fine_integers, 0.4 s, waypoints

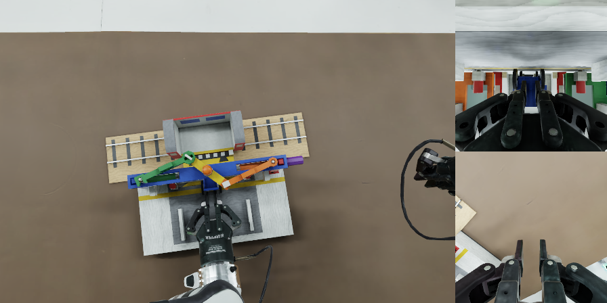R 494 -384 259, 0 0 -100, -59 -81 0, 20. L 461 46 92, 91 12 -40, -13 99 0, 16. Camera 454 15 873, 15 -1 -99, 0 -100 1
49426,-38366,25878,29866,-9744,48,1975,46097,4633,9212,-1317,19821,833,1573

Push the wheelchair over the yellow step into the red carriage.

49429,-38368,25860,29858,-9742,66,1940,51659,5079,8800,-1253,20078,932,1593
